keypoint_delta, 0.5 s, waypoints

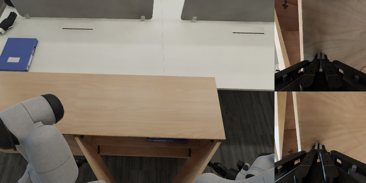R 412 1152 132, -61 61 51, 47 79 -39, 1. L -304 1153 150, 65 62 43, -49 78 -38, 1. Camera 1504, 0 89 46, 100 0 0

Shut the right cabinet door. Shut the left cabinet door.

R432497539524505520518498522 L569497537481496529475503527
